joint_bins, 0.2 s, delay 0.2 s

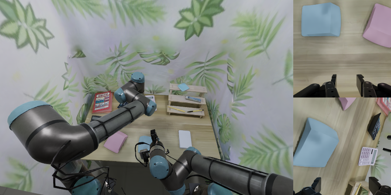R joints 136 -98 147 -173 -121 108, 286 -16 164, 71 -2 -71, 67 32 67, 88. L joints 54 -81 106 -111 -92 -35, 481 104 160, -6 1 -100, 2 100 1, 41. Camera -65 48 986, 63 0 -77, 3 -100 2

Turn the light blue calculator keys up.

131 138 126 120 125 139 255 121 130 137 121 121 123 116
